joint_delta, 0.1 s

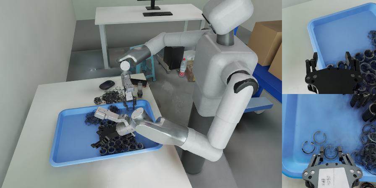R joints 68 38 -89 -73 28 7 63, 431 -80 27, -15 57 -81, 97 25 0, 34. L joints -15 16 7 -104 -17 60 1, 572 232 120, 82 -9 -56, -14 -99 -4, 70. Camera 382 789 815, -1 -79 -62, -100 2 0

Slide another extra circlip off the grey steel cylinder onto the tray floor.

R493495496509497494495496
